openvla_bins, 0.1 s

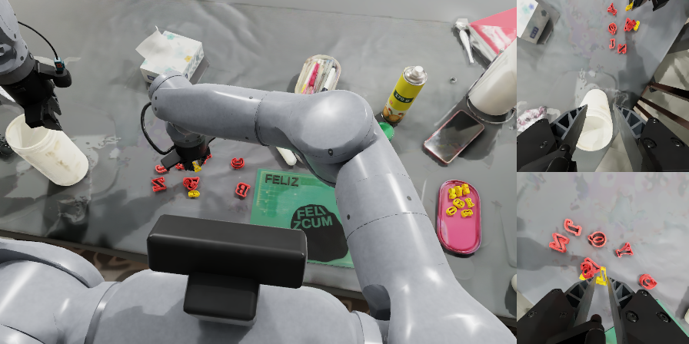R -148 -14 890, -2 44 90, 76 -57 30, 16. L -409 -104 751, 0 43 90, 28 87 -41, 39. Camera 864, 0 -43 -90

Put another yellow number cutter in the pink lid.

133 127 124 128 120 111 41 128 128 128 128 128 128 119
